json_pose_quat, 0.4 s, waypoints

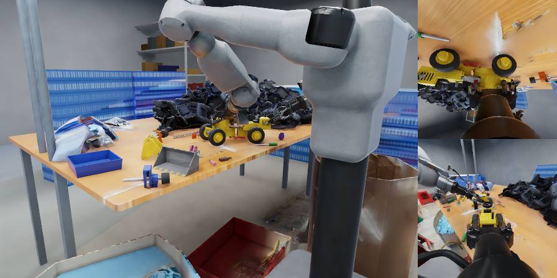R 402 -221 90, 61 65 -46, 72 -69 -1, 72. L 529 -55 84, 74 -43 -52, 48 88 -5, 77. Camera -249 853 295, 67 -71 -23, -73 -68 0
{"right": {"position": [0.402, -0.221, 0.090], "rotation": [0.211, -0.786, -0.332, -0.477], "gripper": 0.072}, "left": {"position": [0.529, -0.055, 0.084], "rotation": [0.470, 0.203, 0.847, -0.142], "gripper": 0.077}}

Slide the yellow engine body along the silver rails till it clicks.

{"right": {"position": [0.397, -0.223, 0.101], "rotation": [0.211, -0.785, -0.334, -0.478]}, "left": {"gripper": 0.037}}
